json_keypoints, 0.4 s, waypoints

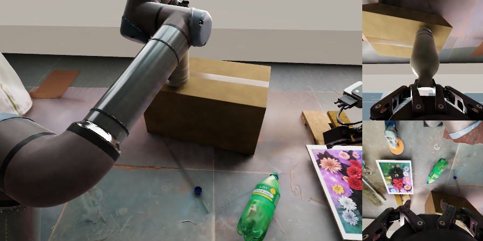R 370 -358 426, 47 -2 -88, 2 100 -1, 88. L 844 69 563, 78 -11 -62, 14 99 0, 41. Camera -8 -3 866, 72 6 -69, 3 -100 -5
{"right": {"points": [313.2, -355.7, 532.2, 368.7, -412.2, 427.2, 371.2, -304.6, 425.7]}, "left": {"points": [750.5, 82.4, 637.8, 848.0, 99.4, 563.2, 839.2, 38.5, 563.2]}}

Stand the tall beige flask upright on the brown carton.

{"left": {"points": [761.0, 71.3, 633.2, 855.5, 68.5, 558.7, 852.5, 47.4, 558.6]}}
